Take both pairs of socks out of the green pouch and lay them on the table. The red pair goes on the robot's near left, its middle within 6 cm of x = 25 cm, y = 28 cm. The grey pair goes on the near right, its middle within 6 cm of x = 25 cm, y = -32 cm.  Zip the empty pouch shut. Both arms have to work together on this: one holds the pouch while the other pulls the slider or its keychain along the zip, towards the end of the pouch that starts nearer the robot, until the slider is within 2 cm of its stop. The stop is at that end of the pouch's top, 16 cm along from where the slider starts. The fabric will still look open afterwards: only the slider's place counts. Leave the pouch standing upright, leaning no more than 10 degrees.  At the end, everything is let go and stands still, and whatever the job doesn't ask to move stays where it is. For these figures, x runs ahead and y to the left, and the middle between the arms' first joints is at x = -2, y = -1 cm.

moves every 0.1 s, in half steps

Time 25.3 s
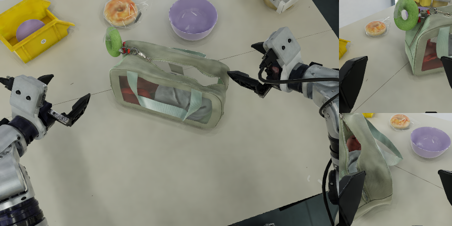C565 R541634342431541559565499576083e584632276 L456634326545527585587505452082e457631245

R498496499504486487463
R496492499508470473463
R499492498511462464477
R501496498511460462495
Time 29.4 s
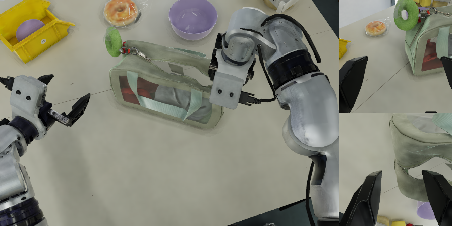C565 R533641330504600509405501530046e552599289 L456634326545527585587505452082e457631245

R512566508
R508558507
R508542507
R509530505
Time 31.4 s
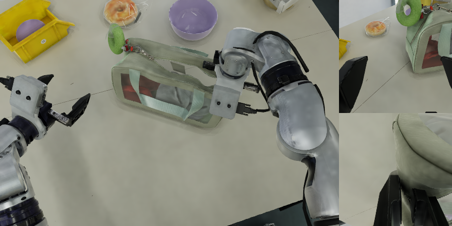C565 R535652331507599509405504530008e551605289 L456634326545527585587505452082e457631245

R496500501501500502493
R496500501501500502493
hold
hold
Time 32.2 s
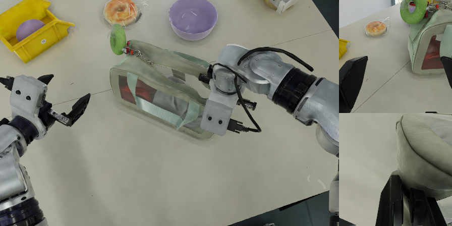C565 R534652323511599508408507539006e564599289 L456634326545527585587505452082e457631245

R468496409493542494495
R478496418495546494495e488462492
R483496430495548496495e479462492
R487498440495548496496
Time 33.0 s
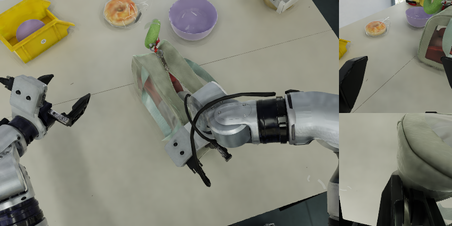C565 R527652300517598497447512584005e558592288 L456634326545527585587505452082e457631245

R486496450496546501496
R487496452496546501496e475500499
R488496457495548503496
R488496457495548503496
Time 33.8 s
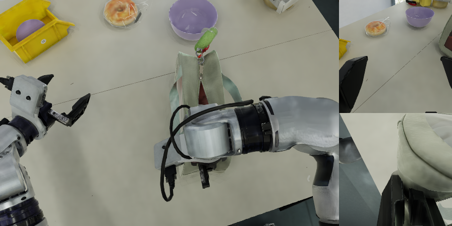C565 R524652289513598488492513599005e551594287 L456634326545527585587505452082e457631245

R494496486495510503496
R495496488496504501496
R496496493
R495496494
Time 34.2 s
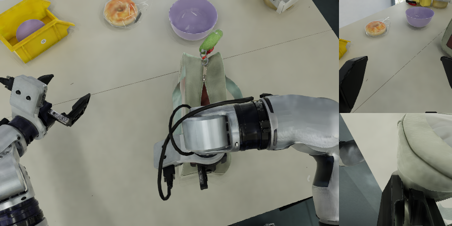C565 R523652288513598488496513599005e551593287 L456634326545527585587505452082e457631245

R495496494
R495496494
R497496495
R497496497
R497496497
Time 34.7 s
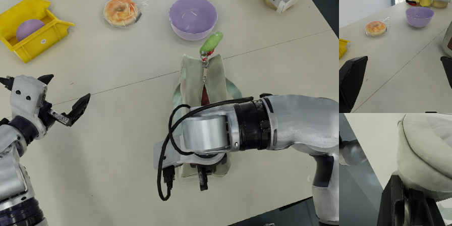C565 R523652287513598485496515599005e551593287 L456634326545527585587505452082e457631245

hold
R497498503
hold
hold
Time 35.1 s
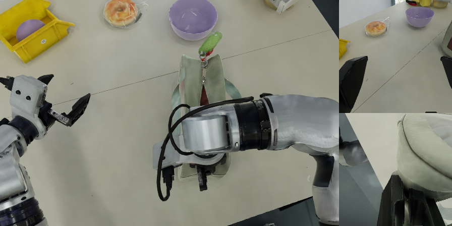C565 R523652287513598485496515599005e551593287 L456634326545527585587505452082e457631245

hold
R501502502502500501540
R501502502502500501540
R501500498500502500540
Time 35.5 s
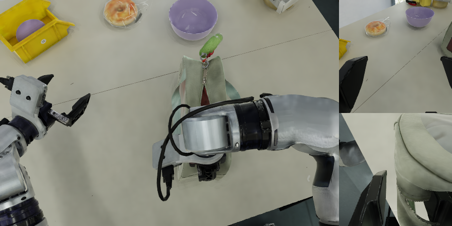C565 R523651288512599488495513599042e551593287 L456634326545527585587505452082e457631245

R502502494498502499531
R502502494496502499518
R501502496498500499506
hold
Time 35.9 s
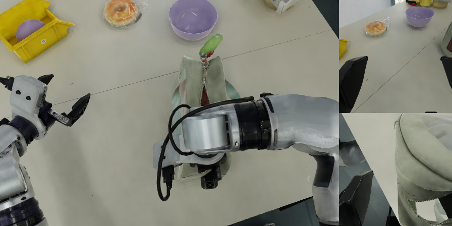C565 R523652288513598488496513599066e551592287 L456634326545527585587505452082e457631245

hold
hold
R500490500
R498478501
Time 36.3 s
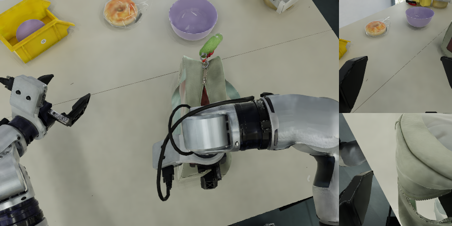C565 R523651287512598487495514599066e551591286 L456634326545527585587505452082e457631245

R496452507
R494432513
R494436540506502502500
R496454562507502504500e499458475
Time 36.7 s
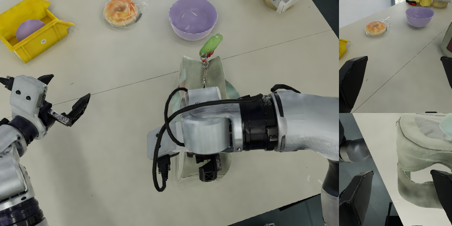C565 R521639290511599488495513599066e550582282 L456634326545527585587505452082e457631245

R500474592510504507500e501482490
R502484607514502510500
R502492607516502511500
R503492597514502508500
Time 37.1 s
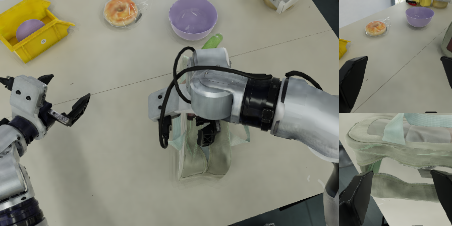C565 R520637306503600493495507600066e550581282 L456634326545527585587505452082e457631245

R504492572513502506500
R503492553512500503500
R505496531506500500500
R505498518
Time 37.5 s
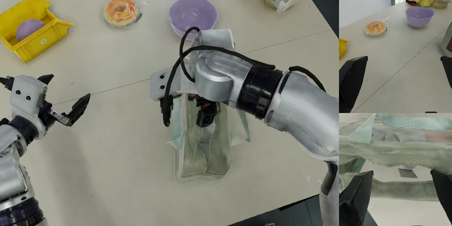C565 R519636313500600497495503600066e549584283 L456634326545527585587505452082e457631245

R505500510
R506500508
R507500506
R507500506
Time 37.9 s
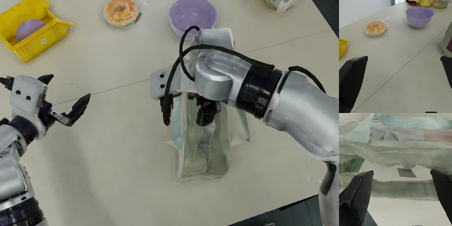C565 R519636314500600497495503600066e549584283 L456634326545527585587505452082e457631245

R505500506
R503500503
hold
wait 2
R504526495500506500500
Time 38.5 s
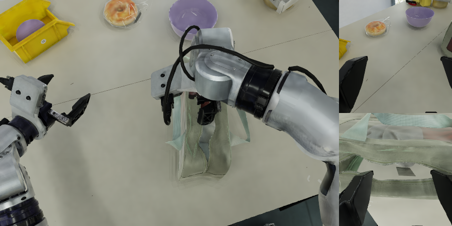C565 R520636315502600498496502600066e549584283 L456634326545527585587505452082e457631245

R505552489500512500500
R502564486499510502500
R497560489499506504500
R494558492
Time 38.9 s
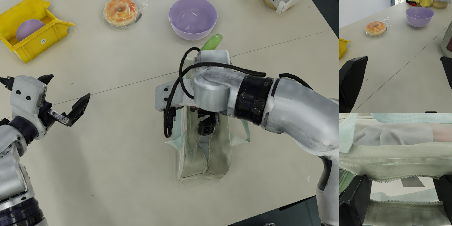C565 R522648313503600499501501600066e550589285 L456634326545527585587505452082e457631245

R493558494
R491550495
R489544495
R489530495
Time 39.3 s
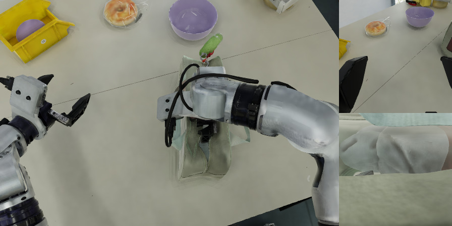C565 R522657313503600499501501600066e550594287 L456634326545527585587505452082e457631245

R490520497
R490508497
R491502495
R491500495
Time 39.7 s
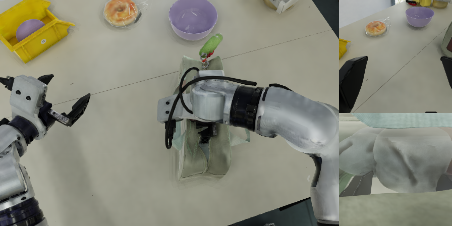C565 R522659314503600499501501600066e550596288 L456634326545527585587505452082e457631245

R491500495
R492498493
R492498493
R493498496
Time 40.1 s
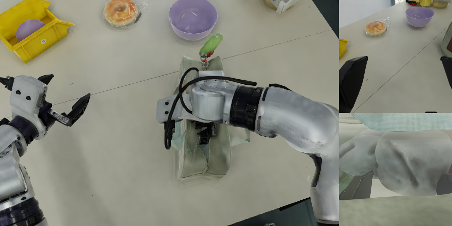C565 R521659313502600499501501600066e550596288 L456634326545527585587505452082e457631245

R497500497
hold
hold
hold
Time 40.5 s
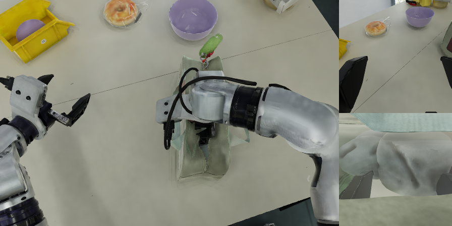C565 R521659313501600498501502600066e550596288 L456634326545527585587505452082e457631245

hold
R500500500500500500460
R500500500500500500460
R500500500500500500460
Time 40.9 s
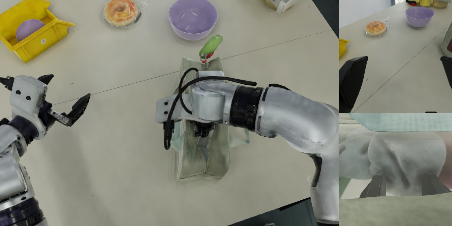C565 R521659313501600499501501600035e550596288 L456634326545527585587505452082e457631245

R501500498498500499465
R500500500498500499467
R500500500500500500467
R499500502501500498467
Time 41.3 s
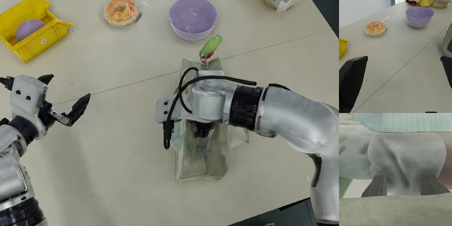C565 R521659313501600498501502600033e550596288 L456634326545527585587505452082e457631245

hold
hold
hold
hold
hold
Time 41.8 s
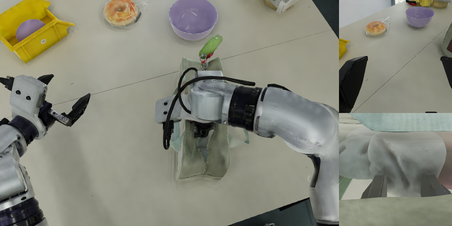C565 R521660313501600498502502600033e550595287 L456634326545527585587505452082e457631245

R502466501 L500500500500500500462
R506432502 L500500500500500500462
R508404502 L500500500500500500477
R510398501 L500500500500500500495
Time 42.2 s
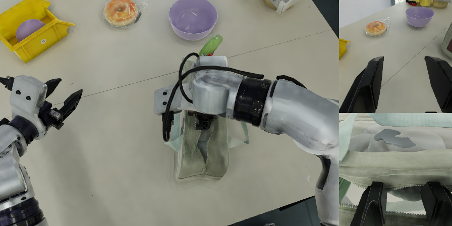C565 R520647312501600498500502600033e550588285 L456634326545527585587505452045e457631245

R508394500
R510390503499502502490
R520396504505502512490
R527404502506502521490
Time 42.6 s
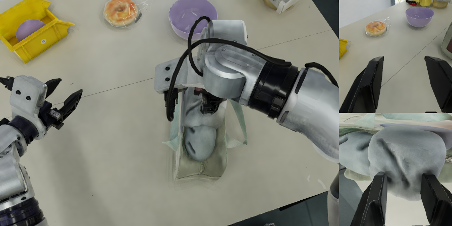C565 R522627313496600500501500600033e553579280 L456634326545527585587505452045e457631245

R535416496508500529490
R532420491509498532490
R533428489509498534490
R527434487507498531490
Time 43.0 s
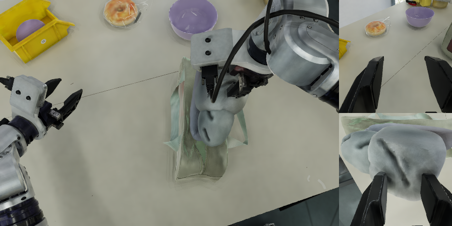C565 R529611312477597507503493600033e567573275 L456634326545527585587505452045e457631245

R541462495499510523490
R555484504495520515490
R581504514490534512490 L526490468489516507500
R603512520488544511490 L555482435476530516500
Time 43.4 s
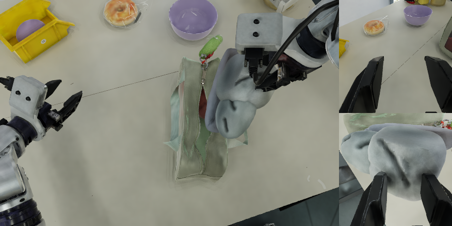C565 R541608313467594509518497598033e577574272 L458632323548532582585507448045e455630244

R606532523491542503490 L576476414468542522500
R600548521491534495490 L585476410465544519500
R589570518490522485490 L585480410465544519500
R584586519490514478490 L584482412465544519500
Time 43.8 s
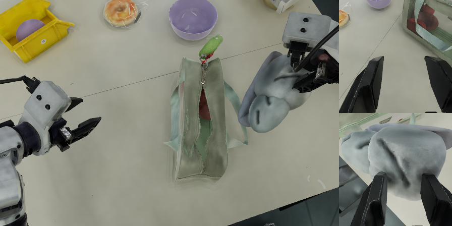C565 R559617317471595509538503592033e585579271 L472627308560553559567506426045e451623241

R580592518490510476490 L586492421468542522500
R578590517492508477490e508520509 L586500429470540524500
R576590516493508475490e503520511 L588514443474540530500e503446520
R577592514490510478490 L587522453478538533500e512444531
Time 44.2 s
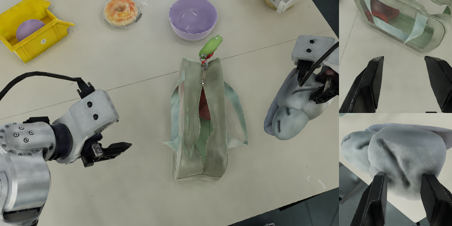C565 R574633319486599505544502590033e587583273 L488625296561571534544505410045e451613244

R559596511489508480490 L590532462479538536500
R542596513493504481490 L591536467481536536500
R521592508494500486490 L588536472482536539500
R510588507495500488490 L585534475484534539500
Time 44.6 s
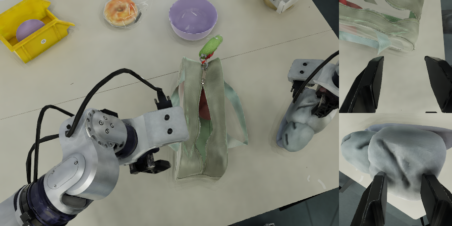C565 R582651320499600498546502589033e585589278 L506630290549587511517503401045e458604254

R500564506 L572530482487528536500e568448553
R494546507 L563526485488522532500e567450541
R494526505 L543520490489514522500
R495520503 L531516493492510514500
